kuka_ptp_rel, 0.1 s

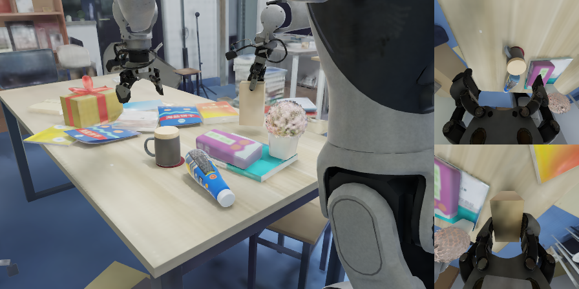R joints 2 -56 -6 -78 -3 5 66, 520 -141 180, 18 18 -97, 65 -76 -2, 56. L joints -19 -61 38 -59 -39 25 -64, 534 282 199, 0 2 -100, 13 -99 -1, 117. Camera -379 675 466, 74 -54 -39, -59 -81 -1

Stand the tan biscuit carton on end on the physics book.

R: PTP_REL {A1 0.36, A2 0.08, A3 1.37, A4 -2.36, A5 1.98, A6 -0.12, A7 0.34}
R: GRIP(15.1)
L: GRIP(118.4)
